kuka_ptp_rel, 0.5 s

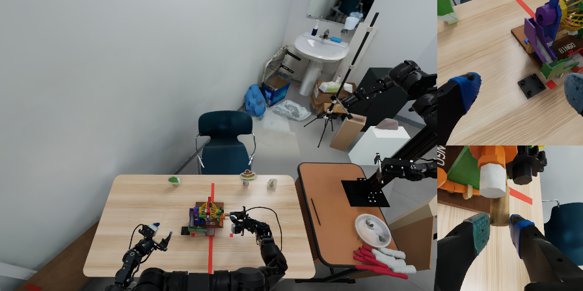R joints 27 35 -44 49 -33 6 45, 364 -128 109, 54 74 -40, 63 -4 78, 15. L joints 37 -53 -11 105 -42 -23 4, 270 206 193, 76 -48 -44, -53 -85 1, 75. Camera -68 -62 1273, 62 0 -78, -1 -100 -1

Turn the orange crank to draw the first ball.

R: PTP_REL {A1 -2.54, A2 0.34, A3 0.17, A4 1.16, A5 0.02, A6 -1.72, A7 -0.48}
R: GRIP(0.0)
L: GRIP(75.5)
